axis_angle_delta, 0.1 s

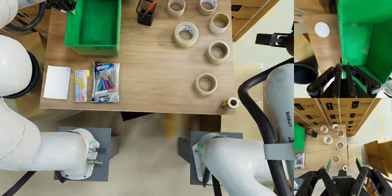R 349 -368 393, 48 0 -88, -2 -100 -1, 85. L 575 347 136, 0 -14 -99, 1 -99 14, 5. Camera 70 -4 957, 16 1 -99, 4 -100 0

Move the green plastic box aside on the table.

left position: 0.7 0.5 -1.4; rotation: 0.82 0.30 -0.49 0.8; gripper: 0.0
